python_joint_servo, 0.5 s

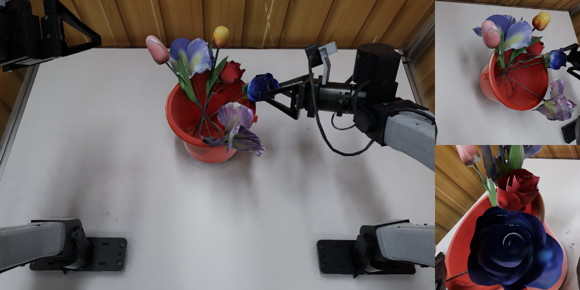R joints 10 76 39 7 -57 13, 303 -111 198, 31 91 -27, 68 -42 -60, 93. L joints 1 74 107 -88 32 -4, 243 224 387, 49 -53 -69, -23 -84 48, 98. Camera -81 6 719, 44 1 -90, 1 -100 0
right.servo_j([0.179, 1.332, 0.684, 0.129, -0.994, 0.224])
right.gripper.move(0.093)
left.servo_j([0.018, 1.288, 1.865, -1.537, 0.567, -0.075])
left.gripper.move(0.098)

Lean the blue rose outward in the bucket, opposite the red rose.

right.servo_j([0.259, 1.383, 0.687, 0.208, -0.900, 0.290])
